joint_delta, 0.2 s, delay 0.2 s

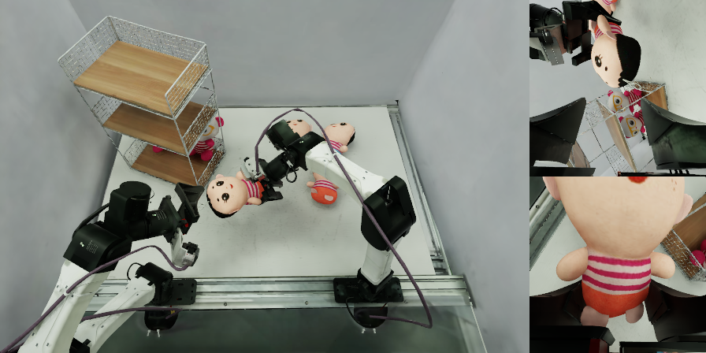R joints 37 105 89 -52 -51 -74, 257 29 180, -28 76 -59, 88 45 17, 70. L joints -27 37 58 -61 26 107, 164 175 289, 41 -70 -58, -35 46 -81, 86. Camera -156 7 968, 51 -1 -86, -1 -100 0

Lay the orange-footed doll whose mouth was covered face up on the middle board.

R492522519486461482459 L493520503518487484501
